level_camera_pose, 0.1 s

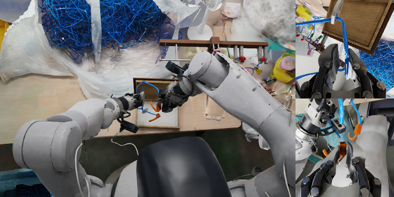R 49 818 270, -52 85 -12, 84 48 -25, 12. L -22 947 347, 60 63 49, -80 45 41, 17. Camera 1144, 0 94 34, 100 0 0
R512704317448585488584548475012 L494737337560563549420545541017

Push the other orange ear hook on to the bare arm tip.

R512705319448585487584548475000 L495736337561562550420545541000
